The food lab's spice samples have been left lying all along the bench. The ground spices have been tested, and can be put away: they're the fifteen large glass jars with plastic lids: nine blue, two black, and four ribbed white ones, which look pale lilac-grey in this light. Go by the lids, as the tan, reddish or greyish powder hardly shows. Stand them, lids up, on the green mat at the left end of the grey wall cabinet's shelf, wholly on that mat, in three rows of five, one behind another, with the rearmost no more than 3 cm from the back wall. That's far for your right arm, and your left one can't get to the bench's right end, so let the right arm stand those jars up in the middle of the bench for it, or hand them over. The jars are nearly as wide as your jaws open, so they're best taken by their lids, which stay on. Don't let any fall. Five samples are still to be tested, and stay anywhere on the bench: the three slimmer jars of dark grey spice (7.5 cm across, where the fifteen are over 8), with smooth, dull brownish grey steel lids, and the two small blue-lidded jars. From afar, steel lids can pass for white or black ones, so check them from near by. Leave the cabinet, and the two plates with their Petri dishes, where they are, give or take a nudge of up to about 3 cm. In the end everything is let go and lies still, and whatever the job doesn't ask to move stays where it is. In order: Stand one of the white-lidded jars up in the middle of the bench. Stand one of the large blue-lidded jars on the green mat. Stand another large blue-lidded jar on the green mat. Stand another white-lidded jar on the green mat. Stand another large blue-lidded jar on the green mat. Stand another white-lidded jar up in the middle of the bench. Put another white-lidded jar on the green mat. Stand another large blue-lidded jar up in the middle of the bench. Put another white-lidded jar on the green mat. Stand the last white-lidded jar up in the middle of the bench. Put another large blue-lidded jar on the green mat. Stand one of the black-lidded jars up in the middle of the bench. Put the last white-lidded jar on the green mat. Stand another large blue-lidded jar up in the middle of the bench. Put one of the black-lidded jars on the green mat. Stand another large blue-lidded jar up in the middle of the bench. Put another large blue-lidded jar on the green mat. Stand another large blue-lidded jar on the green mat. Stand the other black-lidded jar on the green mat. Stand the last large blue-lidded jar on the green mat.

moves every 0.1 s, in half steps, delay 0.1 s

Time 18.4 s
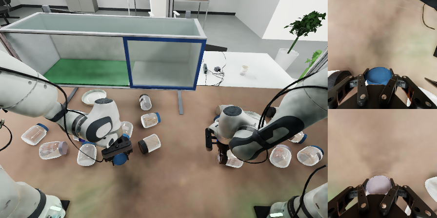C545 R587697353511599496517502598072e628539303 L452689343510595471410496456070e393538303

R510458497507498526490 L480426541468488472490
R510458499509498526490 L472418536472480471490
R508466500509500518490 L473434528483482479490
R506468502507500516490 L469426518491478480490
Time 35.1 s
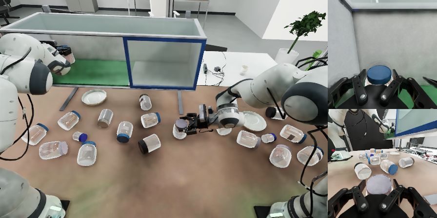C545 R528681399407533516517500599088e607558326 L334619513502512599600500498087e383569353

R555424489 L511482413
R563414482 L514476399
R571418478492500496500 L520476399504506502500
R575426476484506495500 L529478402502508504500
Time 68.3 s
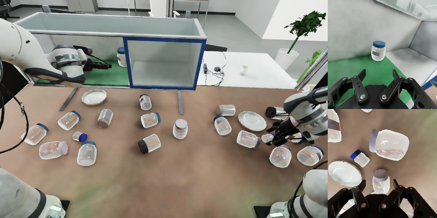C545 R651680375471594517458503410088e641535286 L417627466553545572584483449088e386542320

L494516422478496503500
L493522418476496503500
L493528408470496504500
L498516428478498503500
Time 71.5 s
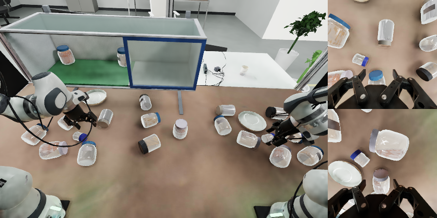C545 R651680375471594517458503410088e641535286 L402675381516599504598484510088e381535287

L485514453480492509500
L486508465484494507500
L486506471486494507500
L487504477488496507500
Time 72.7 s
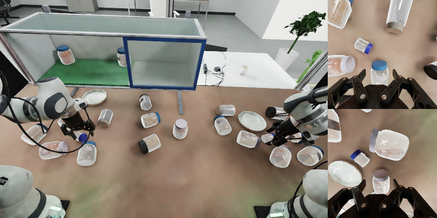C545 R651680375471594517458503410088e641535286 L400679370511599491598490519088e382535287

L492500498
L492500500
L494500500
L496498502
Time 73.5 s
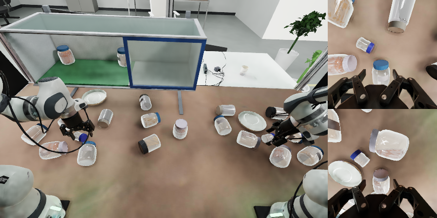C545 R651680375471594517458503410088e641535286 L399679369510599490598493519088e382535287

hold
hold
hold
hold
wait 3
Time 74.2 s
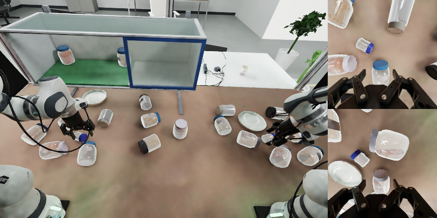C545 R651680375471594517458503410088e641535286 L399679370510599490598492519088e382535288

hold
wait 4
L502524496
L506550494
L508572492
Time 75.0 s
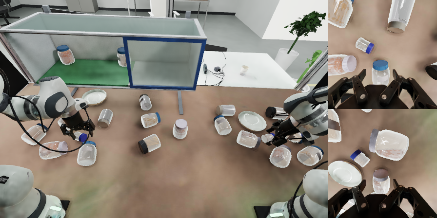C545 R651680375471594517458503410088e641535286 L399681370510599489598493519088e382536291

L509582489
L511578487
L511566489
L512552491
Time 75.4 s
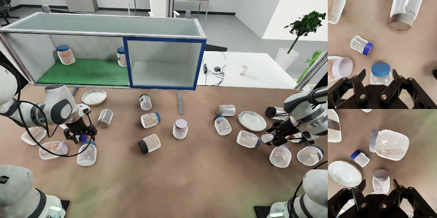C545 R651680375471594517458503410088e641535286 L400692369509599488598494519088e383536300

L512538493
L514530495
L512518497
L512516497
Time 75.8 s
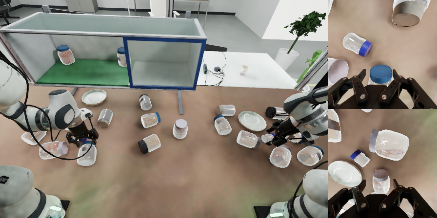C545 R651680375471594517458503410088e641535286 L400697368509599488598494519088e383538307

L512514497
L514518497
L514518495
L514516495
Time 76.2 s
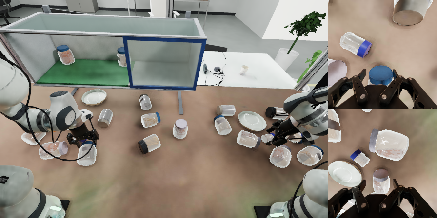C545 R651680375471594517458503410088e641535286 L400699368508599488598494519088e383538310

L512512495
L512508497
L512504499
L512502499
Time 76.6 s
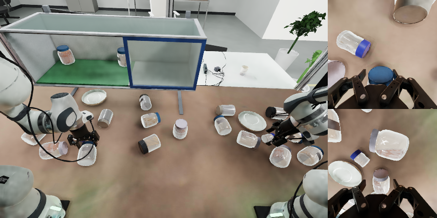C545 R651680375471594517458503410088e641535286 L400700367508599488598494519088e383539311

L512502499
L512502499
L510502497
L506502494
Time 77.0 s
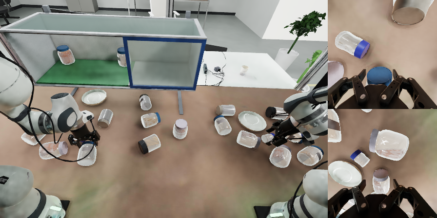C545 R651680375471594517458503410088e641535286 L402700368510599489598493520088e383539312

L500502492
L496500494
L496500496
L496498498
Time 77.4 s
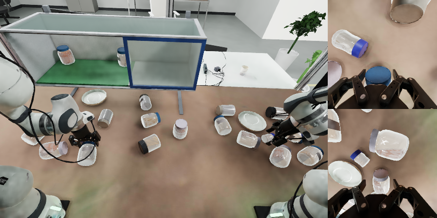C545 R651680375471594517458503410088e641535286 L402701367510599490598492519088e384539312

hold
hold
L498496500
L498496500
L498496500
L498496500
L498496500
L498496500
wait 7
L500500498498500500474
L500500498498500500474
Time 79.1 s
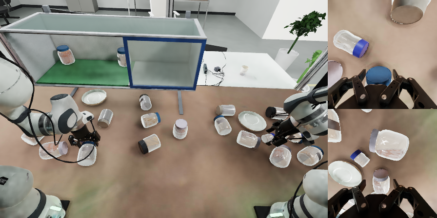C545 R651680375471594517458503410088e641535286 L402700368510599490598492519087e384539311

L500500498498500500475
L500500498498500500489
L500500498498500500489
L500500498498500500489
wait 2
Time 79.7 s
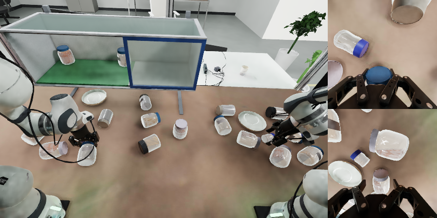C545 R651680375471594517458503410088e641535286 L401700367510599490598492519073e383539311

hold
hold
hold
hold
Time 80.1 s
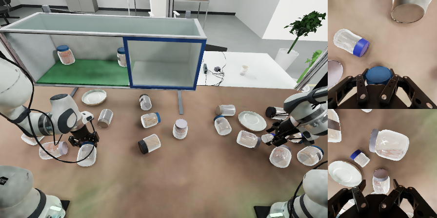C545 R651680375471594517458503410088e641535286 L402700367510599489598492519073e383539310

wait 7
L500490504
L500478506502502500490
L499458510510506497490
L497440516516510495490
L495428520526516493490
L493422518532520490490
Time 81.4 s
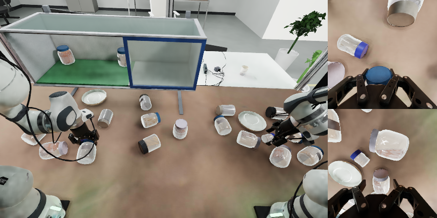C545 R651680375471594517458503410088e641535286 L402695371511599493599490514073e383537305

L491422517537524486490
L491424517541526484490
L489430523545526481490
L487436527547526479490
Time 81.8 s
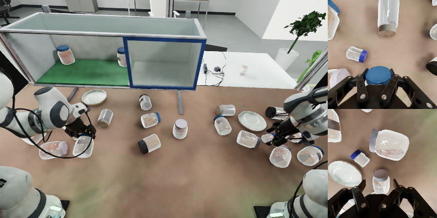C545 R651680375471594517458503410088e641535286 L401684375520598508598480497073e380536292

L488442529547524477490
L488444531547522475490
L486444533545522476490
L486444537543520474490
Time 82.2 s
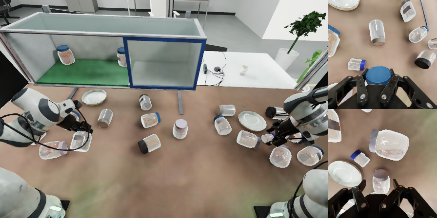C545 R651680375471594517458503410088e641535286 L401676380536590524592469477073e373536284

L486436541541518472490
L493426546540516468490
L495410560540514466490
L496398568542512464490e472508465
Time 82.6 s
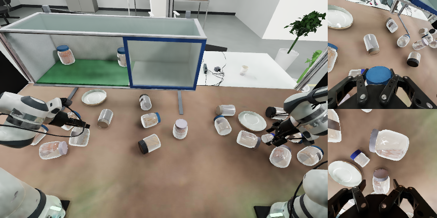C545 R651680375471594517458503410088e641535286 L400668384554577534582460460073e365537280

L498380578542508464490e478508469
L495370586542506466490
L493362591541500472490
L493356593539496476490
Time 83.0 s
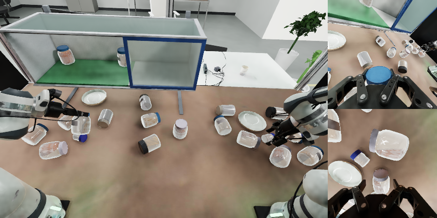C545 R651680375471594517458503410088e641535286 L403650395570558542570455445073e361538276

L499354590535492484490
L505354588533488486490
L511356590534486490490
L517358589534486492490
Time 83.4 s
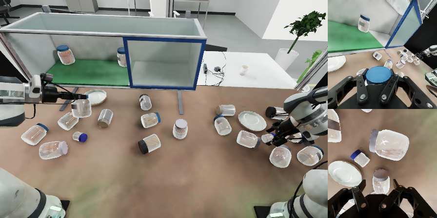C545 R651680375471594517458503410088e641535286 L404629407574543551567459438073e359539273

L517368599536486494490
L514378609536484496490
L508406614532484498490
L502436614528484500490
